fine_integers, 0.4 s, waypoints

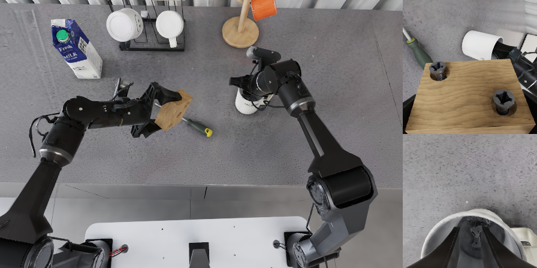R 449 -166 86, 36 11 -93, -10 -98 -15, 20. L 342 71 176, 28 -77 -57, 42 -43 80, 88. Camera 66 1 789, 33 -2 -94, -3 -100 1
44856,-16569,8589,-29538,1834,-5366,2036,34245,7102,17600,20800,6374,628,8809

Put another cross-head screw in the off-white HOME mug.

44367,-16714,8938,-29548,1884,-5218,2026,33992,6866,17614,20805,6346,569,4716
